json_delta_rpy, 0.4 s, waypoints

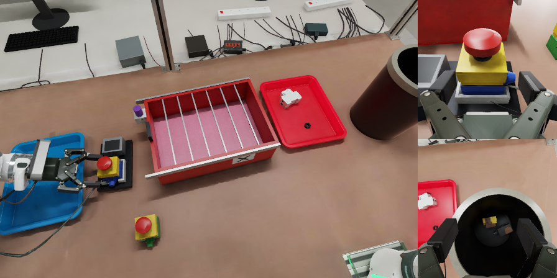R 543 -770 359, 50 -6 -87, -11 -99 0, 82. L 491 291 70, -7 -90 -43, -100 8 1, 82. Camera 143 -7 790, 47 -10 -88, -22 -98 -1

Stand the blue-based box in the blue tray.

{"right": {"position": {"x": 0.2, "y": 0.0, "z": 0.0}}, "left": {"position": {"x": 6.5, "y": -2.8, "z": -15.5}, "rotation": {"roll": -0.5, "pitch": -0.5, "yaw": 0.0}, "grip": 0.93}}
